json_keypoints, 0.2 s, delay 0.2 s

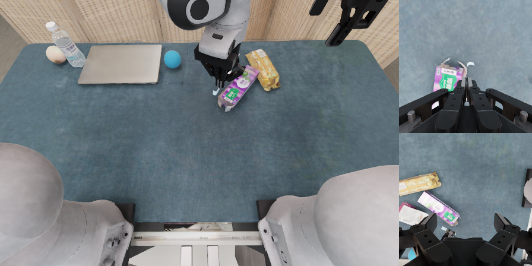R 327 -247 318, -1 0 -100, -100 0 1, 85. L 396 -84 101, -1 -1 -100, 44 90 -2, 1. Camera 9 -14 524, 45 0 -89, -2 -100 -1
{"right": {"points": [327.8, -247.0, 438.4, 379.7, -246.5, 318.2, 274.7, -246.9, 318.7]}, "left": {"points": [398.1, -82.8, 221.1, 401.1, -74.7, 100.9, 391.6, -94.0, 101.3]}}

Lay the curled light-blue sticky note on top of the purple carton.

{"left": {"points": [412.1, -124.0, 214.4, 416.7, -115.6, 94.3, 407.2, -133.6, 94.4]}}
